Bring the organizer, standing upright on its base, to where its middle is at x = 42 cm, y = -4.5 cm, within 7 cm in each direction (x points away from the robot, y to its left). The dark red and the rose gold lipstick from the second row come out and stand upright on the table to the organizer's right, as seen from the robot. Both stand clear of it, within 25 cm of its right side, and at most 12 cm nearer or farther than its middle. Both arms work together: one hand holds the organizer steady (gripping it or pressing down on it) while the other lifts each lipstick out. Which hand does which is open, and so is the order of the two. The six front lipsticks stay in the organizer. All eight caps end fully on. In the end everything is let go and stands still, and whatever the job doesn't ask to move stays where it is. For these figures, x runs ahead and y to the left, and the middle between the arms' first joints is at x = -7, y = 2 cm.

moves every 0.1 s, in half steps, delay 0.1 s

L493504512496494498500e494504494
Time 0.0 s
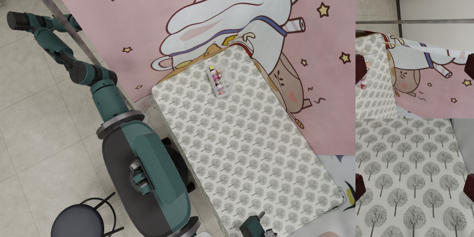C578 R597755189569562538547502412086e503754123 L491689387582538543534408516086e366684379

R504500497 L474516547487480495500e480514475
R504500497 L446536589475460491500e463526452
L410562622466442488500e449536426
L367594637459428484500e441544401
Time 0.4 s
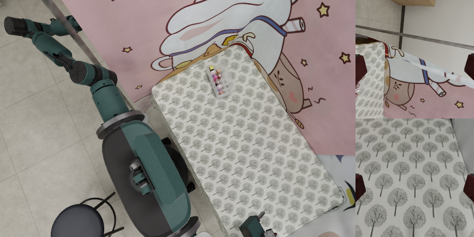C578 R597755189569562538547502412086e503754123 L480697404570542557520411541086e360688369

L324630633455414482500e440546378
L283664607455406486500e450542363
L250692560456402489500e461538348
L234708502458402493500e475532338
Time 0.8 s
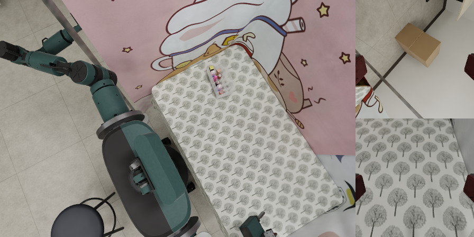C578 R597755189569562538547502412086e503754123 L436731427528560575470432566086e350696342

L237712439463406498500e491522338
L259702383467414502500e507514342
L292680344469424506500e519508355
L336650325472436505500e527502373
